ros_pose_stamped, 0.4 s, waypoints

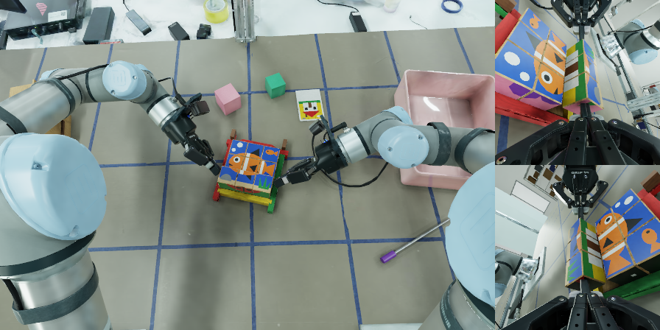R 450 -75 82, -28 88 -39, 59 -16 -79, 0. L 491 84 81, -68 -62 -39, -60 16 79, 1. Camera 177 -20 801, 41 3 -91, -2 -100 -4
right_pose: {position: {x: 0.4503, y: -0.0747, z: 0.0823}, orientation: {x: -0.759, y: -0.344, z: -0.064, w: 0.550}}
right_gripper: {position: 0.0000}
left_pose: {position: {x: 0.4910, y: 0.0840, z: 0.0805}, orientation: {x: 0.643, y: -0.530, z: -0.077, w: 0.547}}
left_gripper: {position: 0.0006}

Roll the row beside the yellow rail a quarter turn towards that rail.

right_pose: {position: {x: 0.4486, y: -0.0724, z: 0.0868}, orientation: {x: -0.761, y: -0.360, z: -0.083, w: 0.533}}
left_pose: {position: {x: 0.4890, y: 0.0832, z: 0.0843}, orientation: {x: 0.640, y: -0.544, z: -0.056, w: 0.540}}
left_gripper: {position: 0.0004}
